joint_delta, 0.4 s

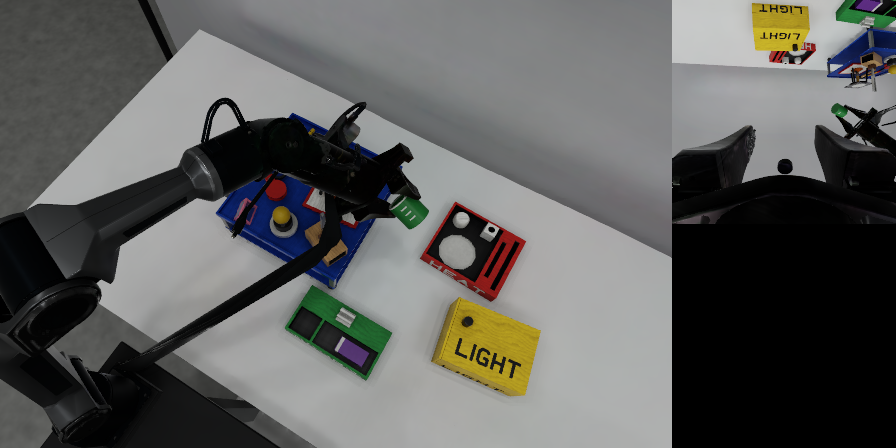R joints 5 6 -29 7 55 -4, 118 -254 330, 87 26 -41, -26 96 5, 58. L joints -18 110 -90 -40 44 -45, 450 64 282, 39 -61 -69, -61 39 -69, 39. Camera 167 1 835, 34 20 -92, 52 -86 0

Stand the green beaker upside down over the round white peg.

R595659520429294736496 L486534482417543396461
